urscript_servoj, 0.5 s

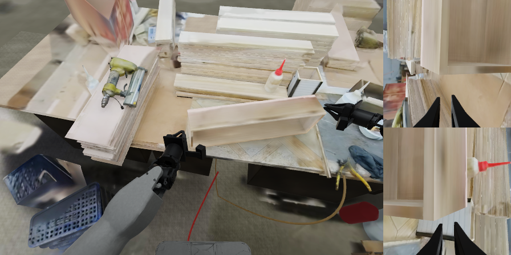R joints -38 -72 67 72 16 35 -9, 643 -485 155, 72 59 -36, 40 7 91, 12. L joints -7 32 -31 -118 -57 29 20, 513 98 152, 90 -24 -37, -40 -10 -91, 12. Torso joints -343. Base. Camera 157 60 758, 54 1 -84, 1 -100 0
servoj([-0.6643, -1.2490, 1.1760, 1.2636, 0.2747, 0.6194, -0.1502]) # right
rq_move(220) # right
servoj([-0.1258, 0.5580, -0.5355, -2.0531, -0.9999, 0.4989, 0.3495]) # left
rq_move(221) # left
set_torso([-0.343])
set_base([0.000, 0.000, 0.0000])

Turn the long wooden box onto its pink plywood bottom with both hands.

servoj([-0.4574, -1.3248, 1.1726, 1.4942, 0.4052, 0.2524, -0.6588]) # right
rq_move(127) # right
servoj([-0.1871, 0.4838, -0.6874, -1.9753, -1.2687, 0.5395, -0.0215]) # left
rq_move(128) # left
set_base([0.000, 0.000, -0.0001])
